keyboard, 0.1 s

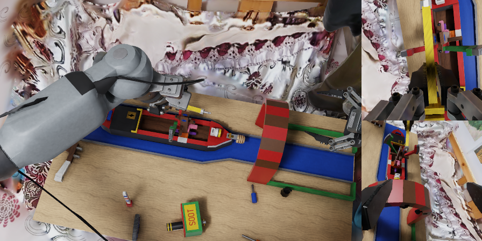R 280 818 379, -72 50 48, 27 -44 86, 86. L -23 951 466, 23 94 26, -25 31 -92, 10. Camera 1290, 0 92 40, 100 0 0

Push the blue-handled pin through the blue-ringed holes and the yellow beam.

R> a1 r1 L> d1 f5 w1 i1 x10
